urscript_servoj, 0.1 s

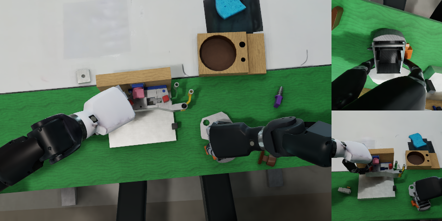R joints -80 -51 109 -5 -48 -19 -17, 375 -127 32, 27 6 -96, -28 96 -2, 53, tips 6 87 175, 8 157 188, -6 94 121, -25 98 124, -43 98 120. L joints -71 52 -56 -14 13 -5 -47, 421 123 168, -12 10 -99, 45 -88 -14, 0, tips 4 124 160, 5 151 165, 14 113 108, 34 116 106, 51 119 104. Camera 306 23 1218, 13 -1 -99, -5 -100 0
servoj([-1.3937, -0.8893, 1.8956, -0.0906, -0.8351, -0.3338, -0.2957]) # right
rq_move(108) # right
set_thumb([0.006, 0.087, 0.175]) # right
set_index([0.008, 0.157, 0.188]) # right
set_middle([-0.006, 0.094, 0.121]) # right
set_ring([-0.025, 0.098, 0.124]) # right
set_little([-0.043, 0.098, 0.120]) # right
servoj([-1.2461, 0.9162, -0.9771, -0.2422, 0.2286, -0.0960, -0.8284]) # left
rq_move(255) # left
set_thumb([0.004, 0.124, 0.160]) # left
set_index([0.005, 0.151, 0.165]) # left
set_middle([0.014, 0.113, 0.108]) # left
set_ring([0.034, 0.116, 0.106]) # left
set_little([0.051, 0.119, 0.104]) # left

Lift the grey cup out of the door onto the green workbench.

servoj([-1.3957, -0.8859, 1.8940, -0.0840, -0.8234, -0.3314, -0.2960]) # right
rq_move(239) # right
set_index([0.005, 0.151, 0.164]) # left
